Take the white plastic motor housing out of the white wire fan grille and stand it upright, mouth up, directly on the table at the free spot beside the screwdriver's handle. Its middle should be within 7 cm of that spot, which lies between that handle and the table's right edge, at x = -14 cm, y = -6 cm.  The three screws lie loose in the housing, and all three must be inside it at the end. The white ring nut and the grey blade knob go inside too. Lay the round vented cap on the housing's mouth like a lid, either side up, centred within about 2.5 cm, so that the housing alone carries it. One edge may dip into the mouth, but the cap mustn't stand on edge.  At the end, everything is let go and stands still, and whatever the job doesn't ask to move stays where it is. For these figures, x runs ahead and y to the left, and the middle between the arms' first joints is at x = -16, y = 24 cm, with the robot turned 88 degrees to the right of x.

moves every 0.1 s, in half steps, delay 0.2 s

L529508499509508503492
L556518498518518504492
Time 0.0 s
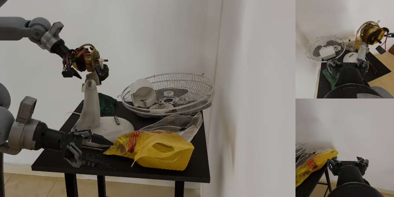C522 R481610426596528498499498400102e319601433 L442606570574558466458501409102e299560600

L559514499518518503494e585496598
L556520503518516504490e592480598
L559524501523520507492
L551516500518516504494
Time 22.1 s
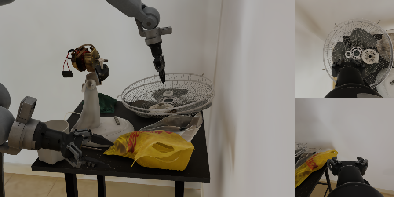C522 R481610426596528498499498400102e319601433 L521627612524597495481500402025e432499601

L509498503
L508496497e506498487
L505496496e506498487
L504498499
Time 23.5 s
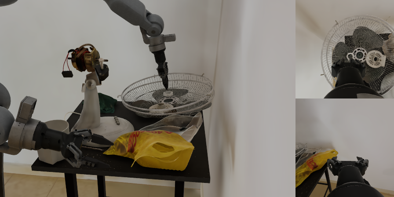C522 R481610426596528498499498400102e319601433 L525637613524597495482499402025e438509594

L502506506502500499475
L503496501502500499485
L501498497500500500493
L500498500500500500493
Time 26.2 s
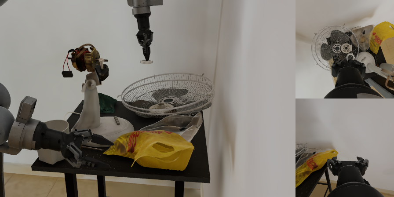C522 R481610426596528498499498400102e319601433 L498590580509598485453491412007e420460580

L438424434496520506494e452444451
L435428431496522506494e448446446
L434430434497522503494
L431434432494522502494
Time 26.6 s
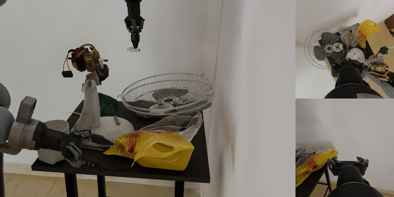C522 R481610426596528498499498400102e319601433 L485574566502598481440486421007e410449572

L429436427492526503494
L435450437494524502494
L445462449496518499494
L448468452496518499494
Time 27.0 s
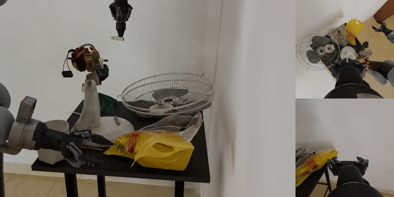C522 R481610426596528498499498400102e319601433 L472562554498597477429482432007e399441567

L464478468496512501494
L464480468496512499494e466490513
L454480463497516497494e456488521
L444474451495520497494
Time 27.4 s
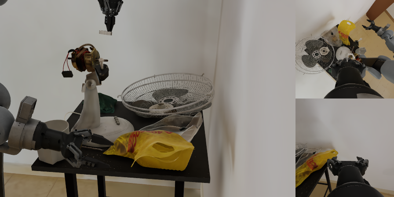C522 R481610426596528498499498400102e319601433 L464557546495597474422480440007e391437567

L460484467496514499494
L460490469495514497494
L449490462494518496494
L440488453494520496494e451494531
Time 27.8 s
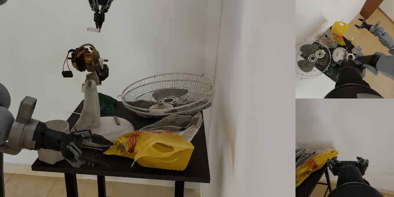C522 R481610426596528498499498400102e319601433 L455553539494596472416480450007e383435570

L458494468497514497494e468500532
L459506465497512497494
L453514459499514496494
L441518450499518496494
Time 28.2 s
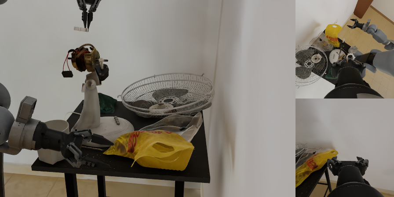C522 R481610426596528498499498400102e319601433 L446553532494595470410482460007e377434573

L460512467499512496494e485502518
L465524470501510497494e497504516
L465536463503510497494
L453544454506512498494
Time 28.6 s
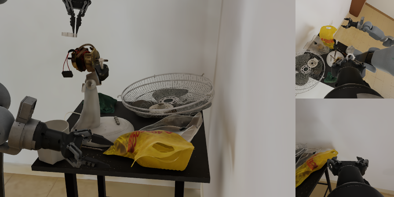C522 R481610426596528498499498400102e319601433 L439556524494595470406485468007e374434573

L465532472504508499494
L473538475504506499494e520504504
L477550470508504497494e536506501
L466560463508506499494
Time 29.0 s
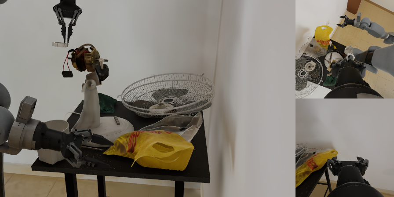C522 R481610426596528498499498400102e319601433 L433563517495596474405488473007e376434571

L475540475506504500494
L478544480506502500494
L485554473508502497494e553512482
L476566472510504499494e570520483
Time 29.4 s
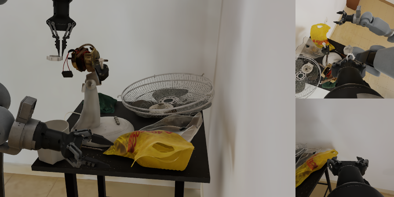C522 R481610426596528498499498400102e319601433 L429573511496597478404490474007e384435567

L480544479
L485546482506500500494
L490558476510500499494
L485568473512502498494e579536465
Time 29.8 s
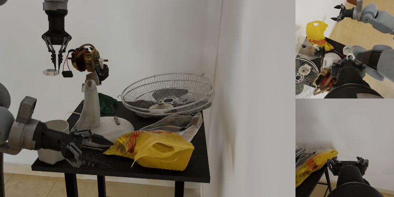C522 R481610426596528498499498400102e319601433 L426584507497599483404493474007e394438563

L492544482506500498494e570536506
L489544478504498501494
L494556477508498499494
L490564476510500499494e575552460
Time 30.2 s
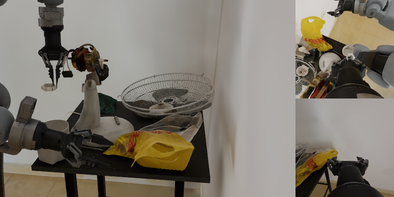C522 R481610426596528498499498400102e319601433 L424595503498599489404496473007e406444556

L496544480508500497494e569552498
L491536480504500501494
L496534482504500499494
L497534486506500498494e546544493
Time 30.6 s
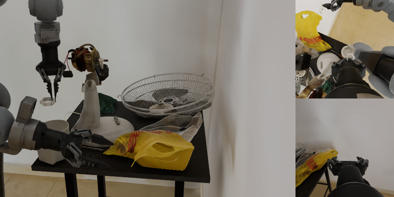C522 R481610426596528498499498400102e319601433 L423605499499600495404498472007e417452550

L498526488e550548511
L495520485501498502494
L497516491
L500514494502500499494e525528504
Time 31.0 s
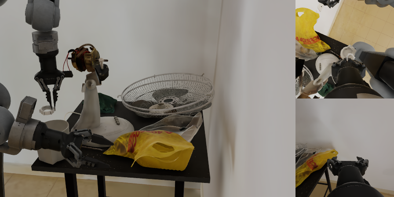C522 R481610426596528498499498400102e319601433 L422611497500600498404499472007e425459548

L500512494504500499494e529532511
L497512491
L499512490
L500510494
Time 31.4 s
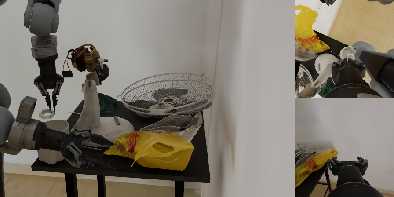C522 R481610426596528498499498400102e319601433 L421614496500600500404500472007e429464548

L501504497e513516508
Le512514511
hold
hold
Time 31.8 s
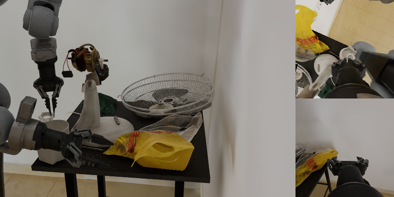C522 R481610426596528498499498400102e319601433 L421616495500600500404500472007e430466548

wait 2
L503528495
L504558492
L501574497
L501574502e548586499
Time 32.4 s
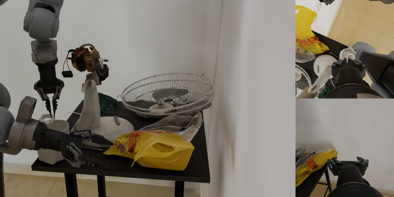C522 R481610426596528498499498400102e319601433 L422621494500600500404500472007e434471548

L501568502e547590514
L496556499
L499542496
L502526499e516540511
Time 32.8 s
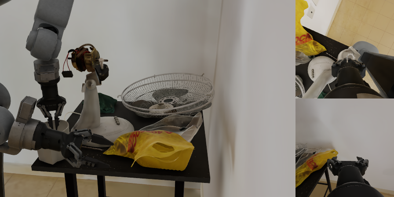C522 R481610426596528498499498400102e319601433 L422634494500600500404500472007e441485547

L499524503e516542516
L497522499
L498522501
L503518501
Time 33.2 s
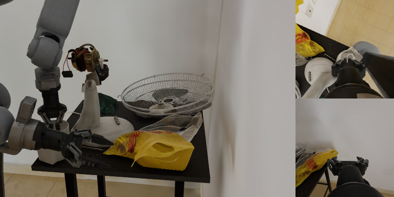C522 R481610426596528498499498400102e319601433 L422639494500600500404500472007e444492548

L501518502e509530509
L499516503e510532511
L498514501
L500514500
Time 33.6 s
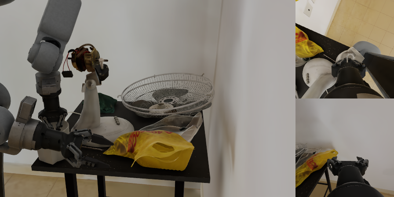C522 R481610426596528498499498400102e319601433 L422643494500600500404500472007e445496548

L500510500
L498506501502498499514
L501502502502498499512e503510503
L498502501500500500509e502510506
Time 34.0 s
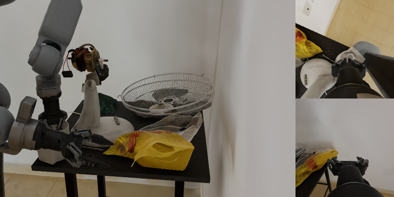C522 R481610426596528498499498400102e319601433 L422644494500600500404500472008e446499549

hold
hold
hold
hold
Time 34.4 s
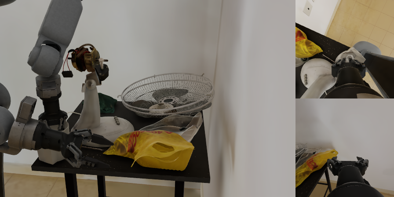C522 R481610426596528498499498400102e319601433 L422645494501600501404501471017e445497550

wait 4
L500452500
L500402500
L504376494
L501378497
L508380493
L519382487499500496500e435384509
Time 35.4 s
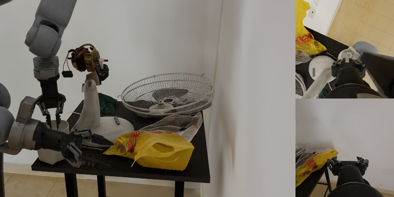C522 R481610426596528498499498400102e319601433 L422623494500600501404500471017e440483555

L540416476494498489500e442406492
L559448474495498485500
L561466473496496487500
L544476479495496491500
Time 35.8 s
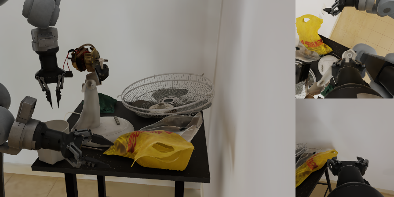C522 R481610426596528498499498400102e319601433 L428606491505600498405504470017e431467557

L545482477495496491508e482478485
L558486472494496489508e485480480
L576484468492494484506
L552488479494496489500
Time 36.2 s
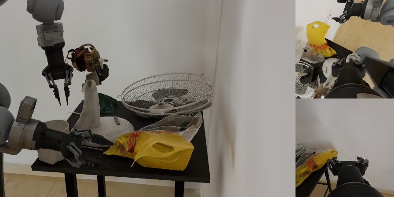C522 R481610426596528498499498400102e319601433 L438602485512599495406510467023e429464556

L551488481495496491509
L562488477494494489508
L574486475492492488506
L551490483496496493500
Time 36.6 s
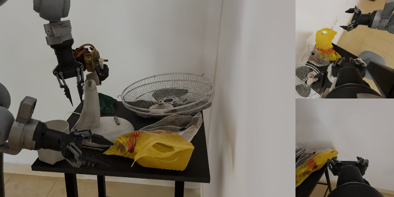C522 R481610426596528498499498400102e319601433 L449599481520598491408515463031e429463555

L553490489494494496509e499500496
L566488489492492494508e500502500
L580486488493490492506
L556488490494494494500
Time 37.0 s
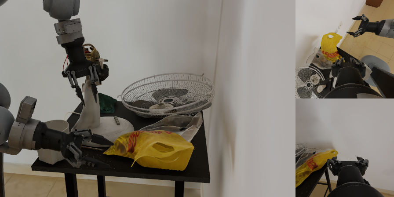C522 R481610426596528498499498400102e319601433 L461598478524596487410517459038e429464555

L555492501493492498509
L563492506492490503508
L582488511491488503506
L559490506494492500500
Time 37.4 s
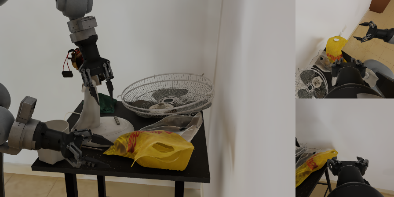C522 R481610426596528498499498400102e319601433 L472596477526595484413516454046e431466557

L552498523495490504509e499498503
L550504536494488513508e500500506
L570502551494484513506
L553498533496488506500
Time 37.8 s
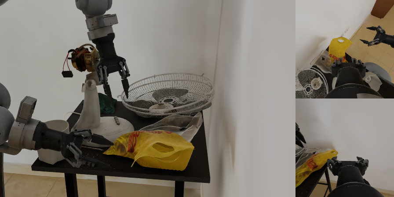C522 R481610426596528498499498400102e319601433 L482596481522596481415509447054e432468560

L530516540499488509500
L516528549498486513500e503502495
L525536568499482515500e503504495
L520522548501488510500
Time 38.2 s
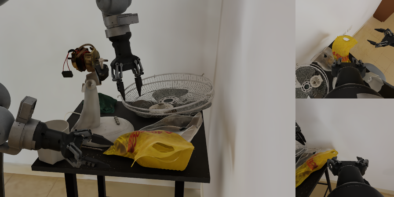C522 R481610426596528498499498400102e319601433 L489599489516597480421500439055e433471563

L512522542501490510500
L500536551502488512500
L501544565503484514500e508510491
L500530544502490512500e503498476
